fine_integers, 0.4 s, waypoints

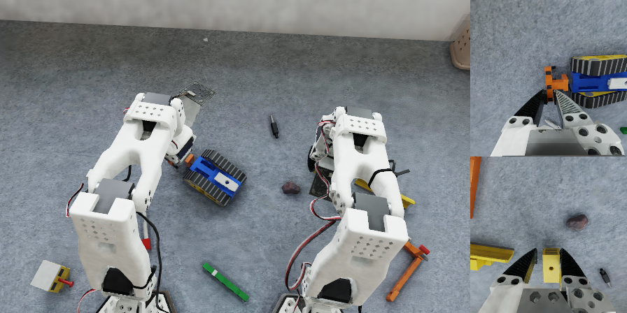R 221 -143 30, 0 -1 -100, 35 94 -1, 21. L 221 80 30, 0 0 -100, -53 -85 0, 7. Camera -2 0 553, 41 -1 -91, 3 -100 3
22141,-14266,2967,-5626,-30884,103,2126,22131,8017,3036,30167,-8598,-22,725

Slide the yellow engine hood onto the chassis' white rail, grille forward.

19172,-9675,4110,-2463,-31142,117,0,22129,8007,3034,30166,-8600,-23,0
